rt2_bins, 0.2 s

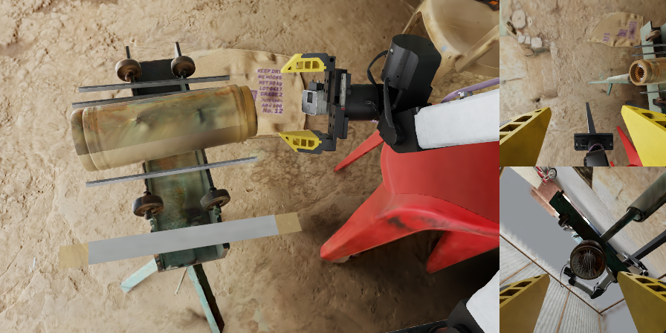R 377 -131 853, 13 99 -6, -68 5 -73, 93. L 276 352 1009, 44 0 -90, 1 -100 0, 94. Camera 54 40 1272, 46 -19 -87, -19 -98 11

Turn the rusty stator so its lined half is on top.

0 128 127 128 128 127 128 0 128 128 128 128 128 128 0
